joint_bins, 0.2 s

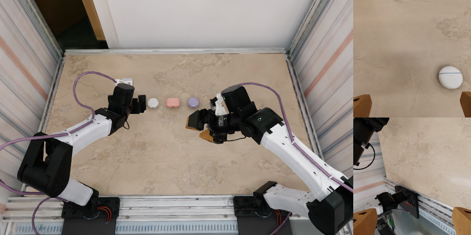R joints 33 66 58 -43 -34 54, 199 -65 229, 14 76 -64, -10 -63 -77, 69. L joints -25 87 48 -3 -19 -17, 393 183 127, 78 0 -63, 0 -100 0, 83. Camera -167 -7 962, 49 0 -87, -1 -100 -1

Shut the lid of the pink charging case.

128 128 128 128 128 128 192 128 128 128 128 129 128 230
